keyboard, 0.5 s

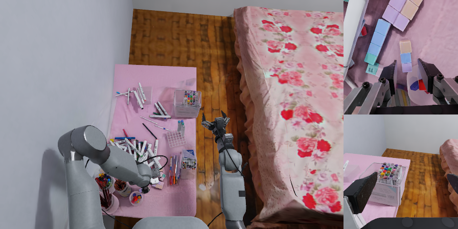R 217 1054 585, -13 26 96, 99 -1 14, 100. L -153 1290 232, -8 100 -2, 33 1 -94, 31. Camera 1336, 0 88 47, 100 0 0

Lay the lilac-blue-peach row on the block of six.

L> f6 s1
